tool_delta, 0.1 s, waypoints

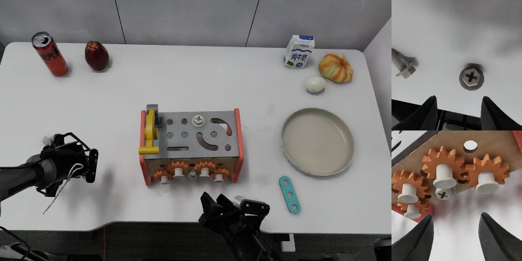R 62 735 159, -39 48 78, 80 60 4, 39. L -350 776 246, -56 80 19, -4 20 -98, 38. Camera 851, 2 91 41, 100 -3 0

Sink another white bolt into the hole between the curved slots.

R500500501499501500499 L506505526489495504501
